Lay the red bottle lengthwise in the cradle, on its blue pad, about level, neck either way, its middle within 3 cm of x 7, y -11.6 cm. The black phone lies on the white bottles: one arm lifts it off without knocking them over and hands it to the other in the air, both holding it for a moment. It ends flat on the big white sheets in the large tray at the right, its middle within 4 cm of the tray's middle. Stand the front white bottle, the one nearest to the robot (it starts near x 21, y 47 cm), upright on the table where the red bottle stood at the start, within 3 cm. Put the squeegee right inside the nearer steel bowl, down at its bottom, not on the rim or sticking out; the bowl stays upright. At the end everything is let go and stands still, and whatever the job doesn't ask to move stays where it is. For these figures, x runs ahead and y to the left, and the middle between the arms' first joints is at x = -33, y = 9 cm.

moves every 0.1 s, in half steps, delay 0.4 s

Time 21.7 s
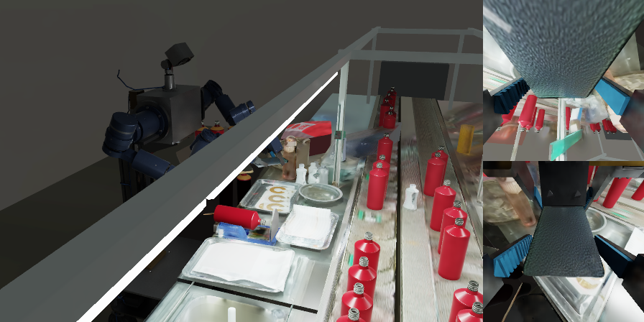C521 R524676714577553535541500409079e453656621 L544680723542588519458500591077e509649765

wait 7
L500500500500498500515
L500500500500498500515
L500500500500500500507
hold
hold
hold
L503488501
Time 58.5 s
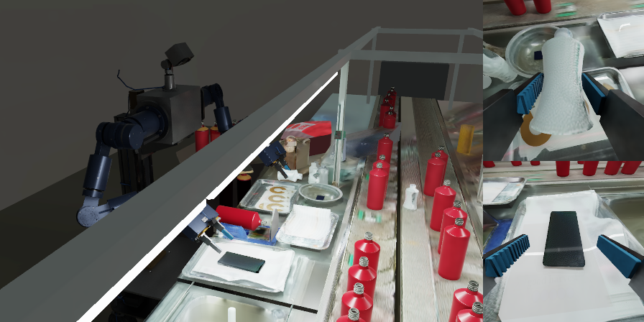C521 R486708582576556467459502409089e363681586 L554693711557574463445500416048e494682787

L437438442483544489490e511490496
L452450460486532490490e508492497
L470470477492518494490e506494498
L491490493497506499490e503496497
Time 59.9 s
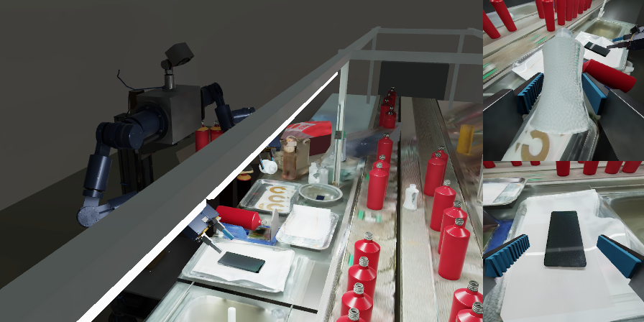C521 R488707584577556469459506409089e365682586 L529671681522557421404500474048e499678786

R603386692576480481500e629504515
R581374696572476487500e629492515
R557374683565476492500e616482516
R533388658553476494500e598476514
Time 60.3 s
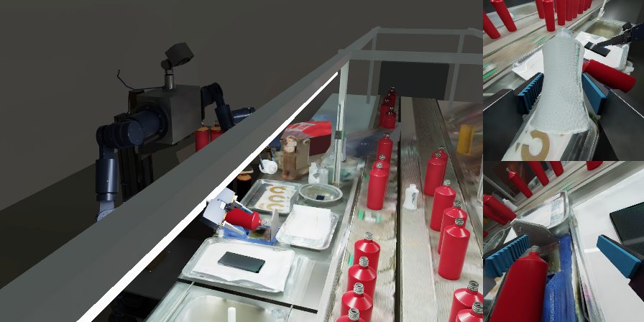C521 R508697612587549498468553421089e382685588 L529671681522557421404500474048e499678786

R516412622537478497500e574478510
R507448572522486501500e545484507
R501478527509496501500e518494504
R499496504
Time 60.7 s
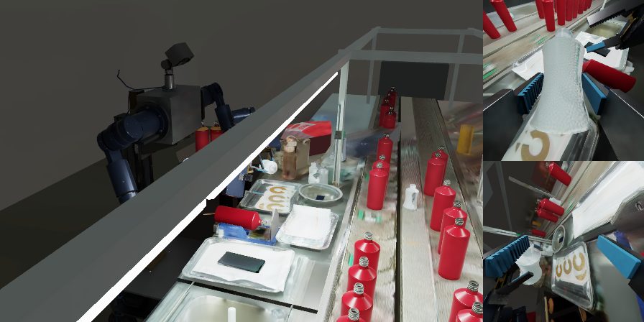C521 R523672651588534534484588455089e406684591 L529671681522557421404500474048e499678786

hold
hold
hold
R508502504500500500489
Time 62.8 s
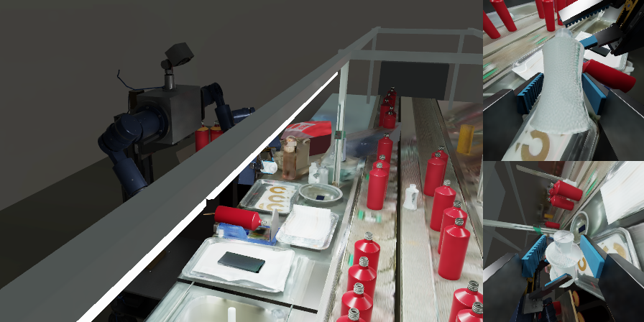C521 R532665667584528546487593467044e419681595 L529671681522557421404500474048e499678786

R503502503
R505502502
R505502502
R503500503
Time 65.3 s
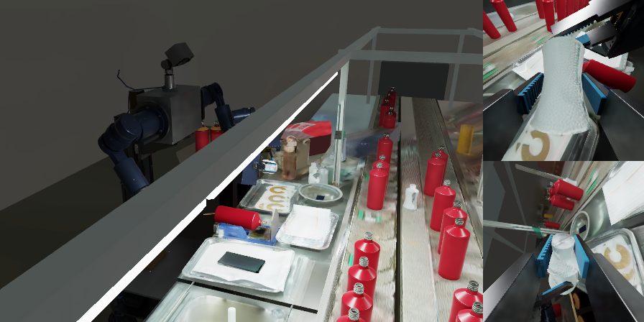C521 R534666669584528546487594467026e421680597 L529671681522557421404500474054e499678786

hold
L498492507
L497484514
L495480517
L495480517
L496482518
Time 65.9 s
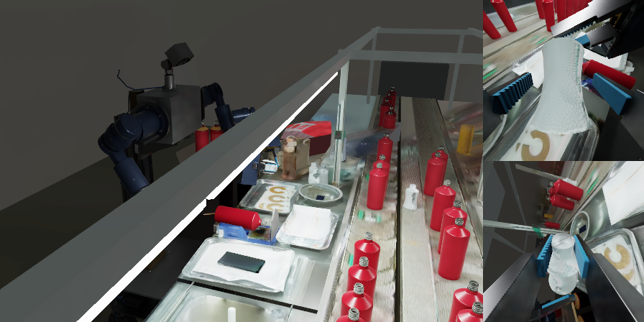C521 R534666669584528546487593467026e421680597 L529670681522557421404500474079e500678786

L496482518
L495482517e497498491
L495482517e496498489
L493480517
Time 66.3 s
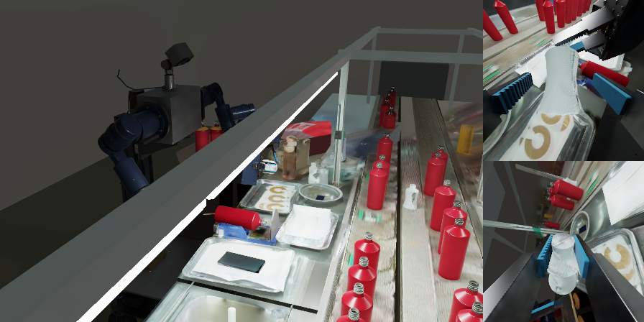C521 R534666669584528546487593467026e421680597 L528666684522557421403500474079e501677786

L495480517
L495482517
L495482517
L498488511
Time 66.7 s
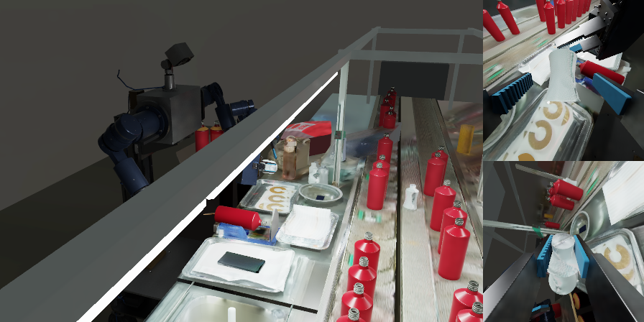C521 R534666669584528546487593467026e421680597 L527662688522557421403500474079e501676785

L499496503
hold
hold
R502510499496502499490e501502504
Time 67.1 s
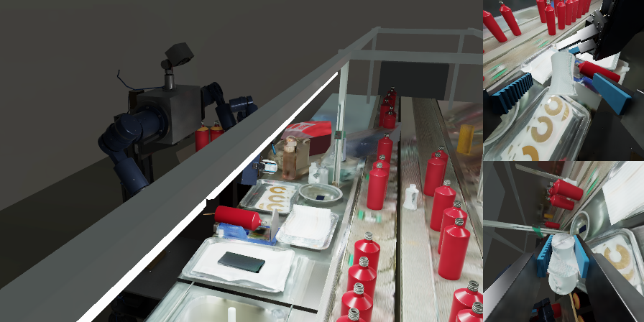C521 R534666669584528546487593467026e421680597 L526659691522557421403500474079e502675785

R504534499481502500490e504504511
R504562499462504501490e507506521
R501580496445506501490e509508531
R499584490434508498490e510510539
R496574482428508494490e509510543
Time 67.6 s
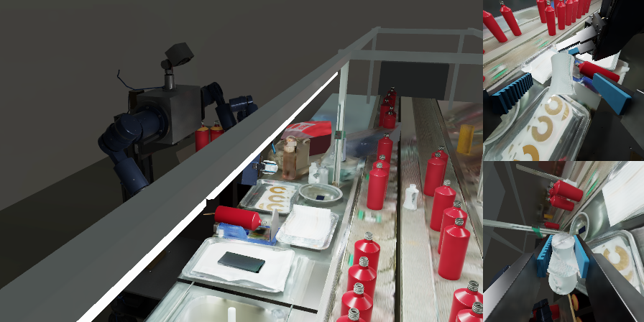C521 R535668668585529545487592463026e422681598 L526658692522557421403500474079e502675785

R490556478423510492490e508510546
R486530478426512490490e511508547
R482502479432510488490e508506546
R479484482440510486490e505506543
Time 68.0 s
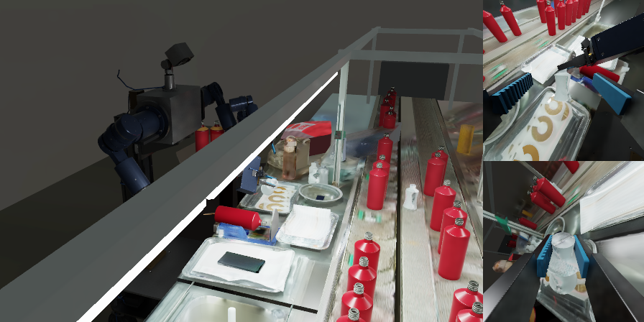C521 R535684666587544524485568429026e424682604 L526658692522557421404500474079e502675785

R480474490450510486490e503504537
R482474496464508489490e504502530
R487480498478506493490e502502518
R494492500492502496490e501500508
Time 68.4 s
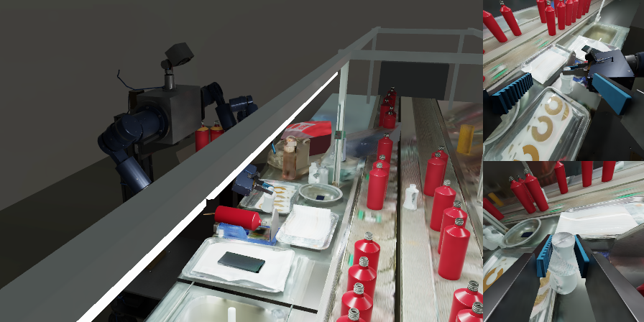C521 R532689662591541493482523404026e425684614 L526658692522557421404500474079e502675785

hold
hold
hold
hold
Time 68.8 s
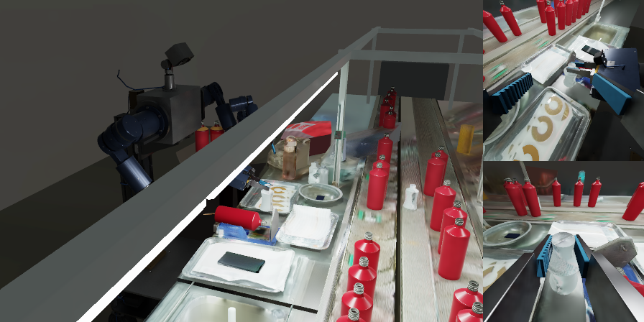C521 R529685661593532480478502402026e426684619 L526658692522557421404500474079e502675785

R500510500
R500520500
R500524500
R500524500
R500522500
R498522501499500498490
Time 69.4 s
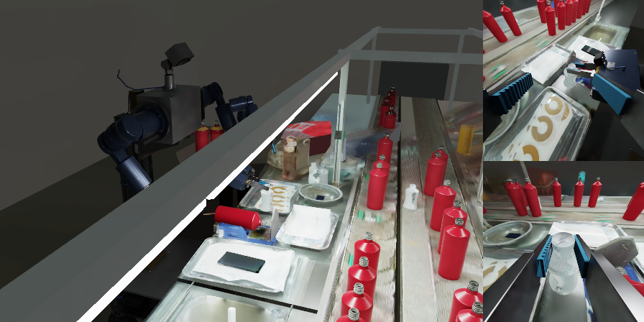C521 R528686661593531480478502402026e425685619 L526658692522557421404500474079e502675785

R498524501
R500524500
R500522500
R500524500
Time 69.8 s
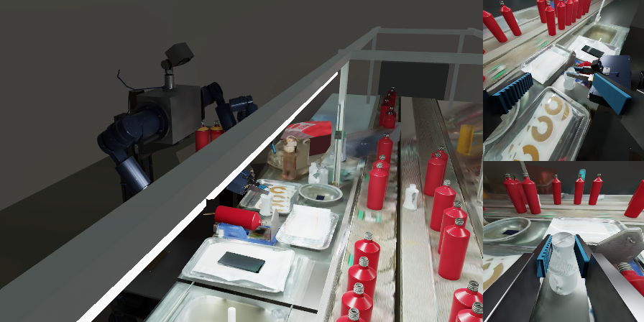C521 R528691661593531480478502402026e424685619 L526658692522557421404500474079e502675785

R500520500
R498518501
R500512500
R500508500
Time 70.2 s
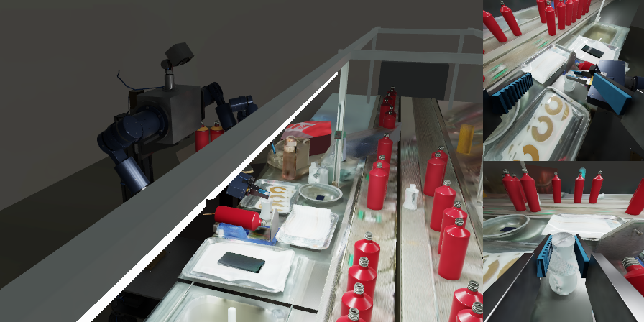C521 R528696661593530480478502402026e422686618 L526658692522557421404500474079e502675785

R500502500499500498531
R500500500501500497531
R500500500500500500518
hold
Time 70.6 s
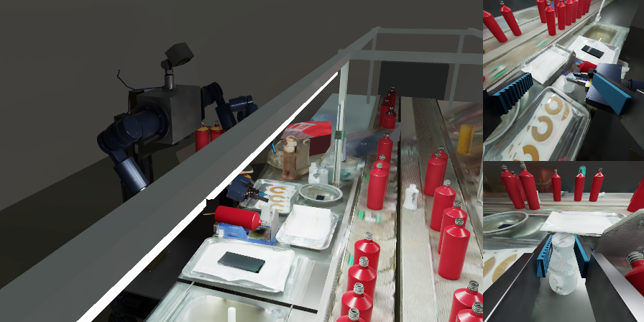C521 R528699661593530480478502402026e421687618 L526658692522557421404500474079e502675785

hold
hold
R492492501
R484486504
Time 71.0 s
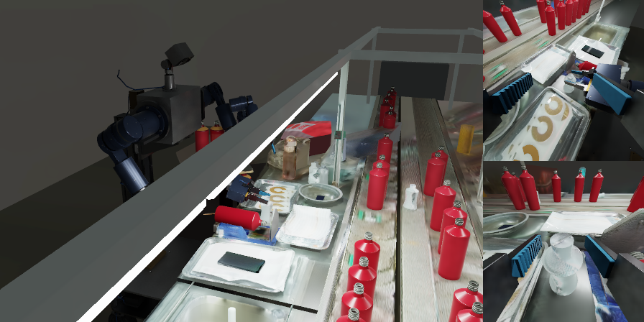C521 R528699661593530480478502402057e421687618 L526658692522557421404500474079e502675785

R482484504
R482482504
R482482504
R482482504
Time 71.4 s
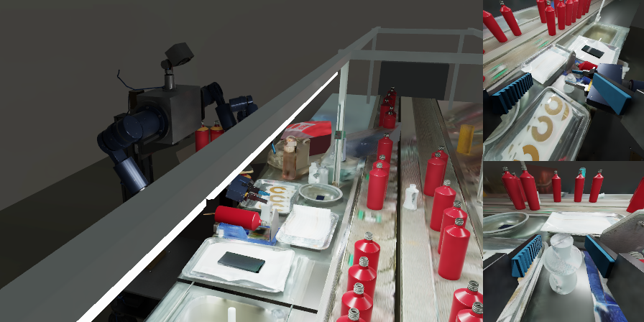C521 R527698661593530480478502402057e421687618 L526658692522557421404500474079e502675785

R482484504
R481482505
R481482505
R482482504
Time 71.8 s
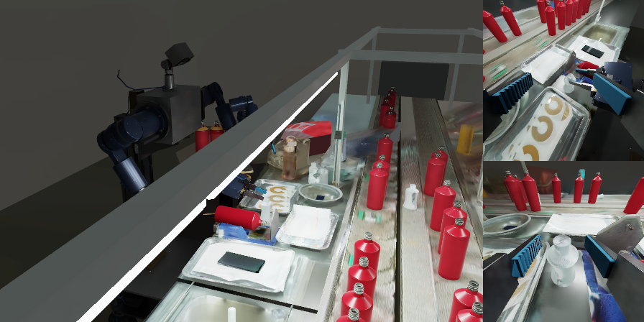C521 R523695662593530480478502402057e420688618 L526658692522557421404500474079e502675785

R490490501
hold
hold
hold
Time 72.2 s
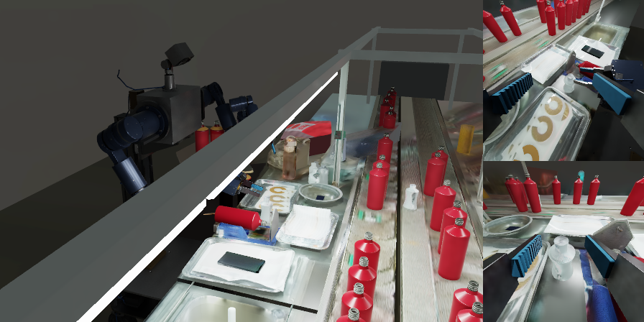C521 R519691663593530479478502402057e419688619 L526658692522557421404500474079e502675785

hold
hold
hold
hold
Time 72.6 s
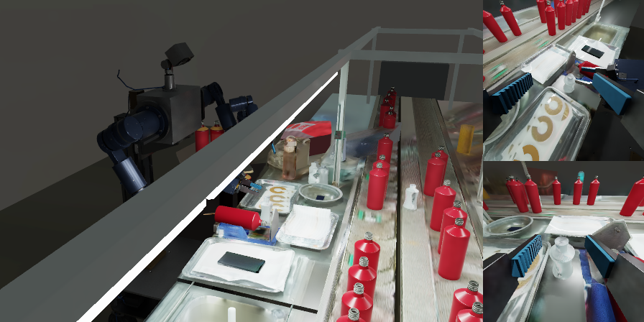C521 R519690663593530480478502402057e419688619 L526658692522557421404500474079e502675785

hold
hold
hold
hold
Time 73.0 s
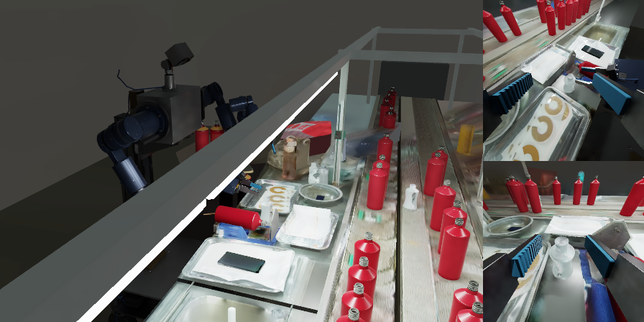C521 R519690663593530480478502402057e419688619 L526658692522557421404500474079e502675785

hold
hold
hold
hold
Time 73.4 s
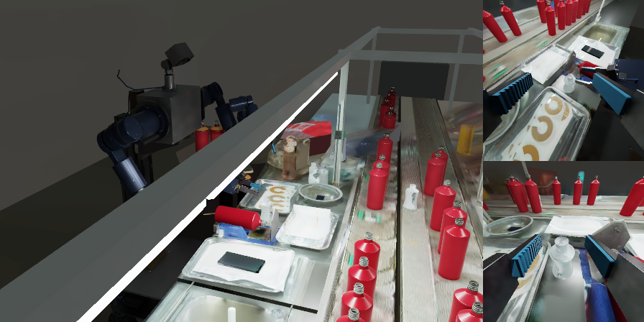C521 R519690663593530480478502402057e419688619 L526658692522557421404500474079e502675785

done
